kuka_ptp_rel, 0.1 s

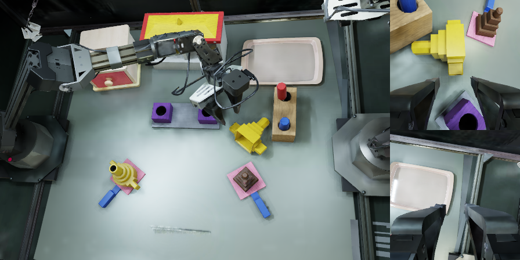R joints -66 -36 36 -7 65 18, 243 -376 222, 42 7 -90, 17 -99 0, 22. L joints 21 48 -36 -39 74 68, 85 -112 61, -53 -30 -79, -72 65 24, 44. Camera -241 -192 854, 33 20 -92, 7 -98 -18

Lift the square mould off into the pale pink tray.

R: GRIP(22.8)
L: PTP_REL {A1 -0.25, A2 0.27, A3 0.09, A4 -0.04, A5 -0.50, A6 -0.10}
L: GRIP(44.3)
